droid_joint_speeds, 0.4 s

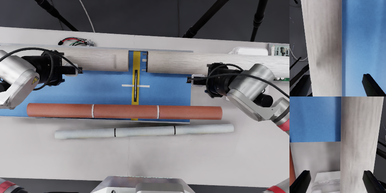R joints -67 -80 63 -109 100 -59 47, 377 -243 251, 16 16 -97, 99 1 16, 86. L joints -53 82 -47 -100 -95 -61 -29, 391 325 255, 17 -16 -97, -98 -1 -17, 85. Camera 309 23 1095, -1 -2 -100, 5 -100 2

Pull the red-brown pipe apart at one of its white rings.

[0.06, 0.11, -0.11, -0.10, 0.10, -0.16, 0.15, 0.01, 0.02, 0.03, -0.01, -0.06, 0.00, -0.02, -0.04, 0.01]
